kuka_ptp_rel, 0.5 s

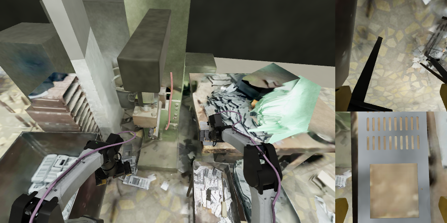R joints 14 128 95 -28 6 10, 522 -198 29, 48 2 -87, 5 -100 0, 93. L joints -8 78 56 -68 1 -33, 210 278 99, -1 0 -100, 42 -91 0, 94. Camera -50 28 822, 70 5 -72, 8 -100 1

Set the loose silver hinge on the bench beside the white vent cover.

R: PTP_REL {A1 0.60, A2 -10.46, A3 -13.19, A4 -0.94, A5 -3.71, A6 -13.22}
R: GRIP(94.4)
L: GRIP(94.4)
